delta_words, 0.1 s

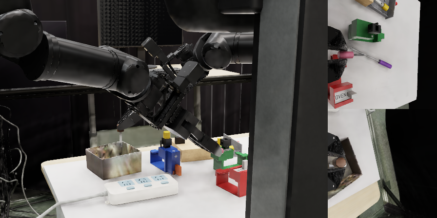R -113 274 1042, -76 64 -10, -13 0 99, 17. L 128 320 961, 68 64 36, 47 0 -88, 12. Camera 400, 0 21 98, 100 0 0

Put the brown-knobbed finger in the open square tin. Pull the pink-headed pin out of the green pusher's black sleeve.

R left 13 down 7 near 1 tipaway 0 close 17 L tipaway 0 close 12
